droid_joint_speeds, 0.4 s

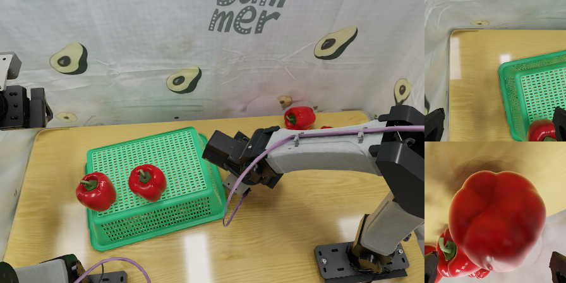R joints 56 98 56 -41 39 -83, 259 -118 78, 57 -27 -78, 63 75 21, 89. L joints 11 75 90 -79 7 12, 276 345 299, 45 -4 -89, -4 -100 2, 89. Camera -103 38 773, 51 -6 -86, -12 -99 0

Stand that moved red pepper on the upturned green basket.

[-0.23, -0.02, 0.29, -0.43, -0.34, 1.02, 0.00, 0.00, 0.00, 0.00, 0.00, 0.00, 0.00, 0.00]
